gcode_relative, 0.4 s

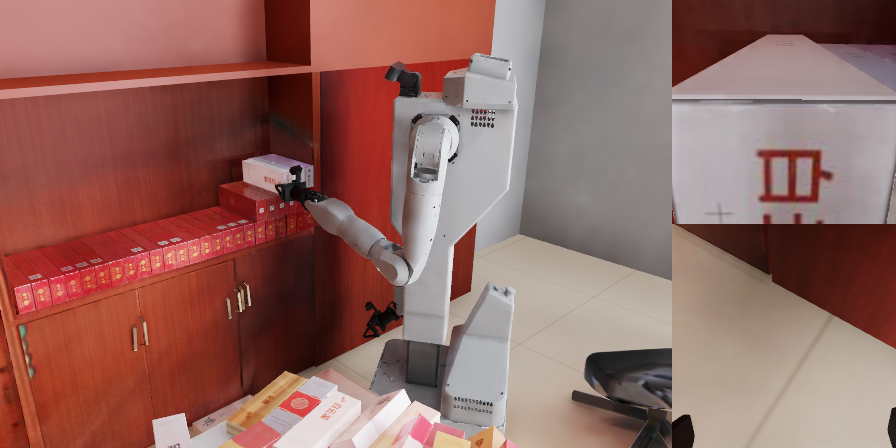R 291 -317 -237, 74 1 -67, 1 -100 0, 89. L 605 -114 480, 83 -55 8, -55 -83 2, 43. Base. Camera -184 1995 1138, 24 -91 -34, -97 -26 0

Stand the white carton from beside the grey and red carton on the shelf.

T1 G91 G1 X0.0 Y0.0 Z0.0 A0.0 B0.0 C0.0 S89.1
T2 G91 G1 X0.5 Y-8.8 Z-2.8 A0.0 B-0.4 C-0.2 S36.5
